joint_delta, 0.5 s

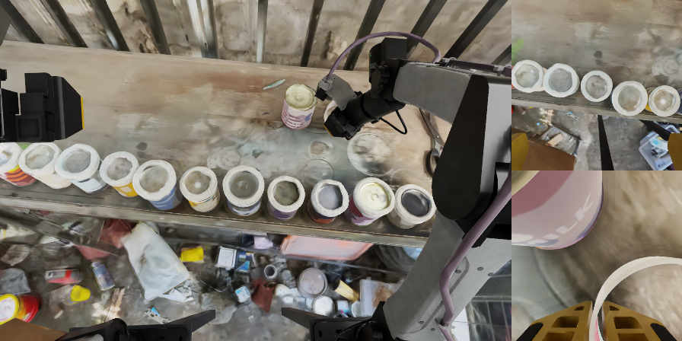R joints -6 122 82 -36 -20 -50, 449 -203 17, 27 31 -91, 72 -69 -2, 5. L joints 13 77 98 -85 7 11, 273 252 312, 45 -2 -89, 0 -100 2, 94. Camera 78 3 584, 41 -3 -91, -3 -100 2

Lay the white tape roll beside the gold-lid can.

R501462558405500501495
